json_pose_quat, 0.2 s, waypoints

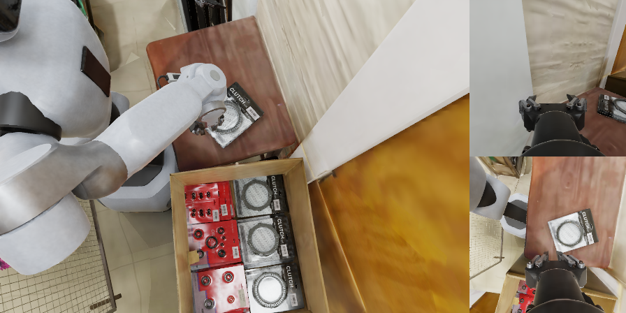R 353 -90 124, -2 3 -100, 92 38 -1, 23. L 418 331 154, 92 -26 -30, -27 -96 1, 90. Camera 422 -354 976, 0 22 -98, 100 -2 0
{"right": {"position": [0.353, -0.090, 0.124], "rotation": [0.018, -0.555, -0.832, -0.005], "gripper": 0.023}, "left": {"position": [0.418, 0.331, 0.154], "rotation": [0.082, 0.799, -0.106, 0.586], "gripper": 0.090}}

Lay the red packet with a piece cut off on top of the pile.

{"right": {"position": [0.351, -0.204, 0.155], "rotation": [0.045, -0.636, -0.770, -0.028], "gripper": 0.024}}
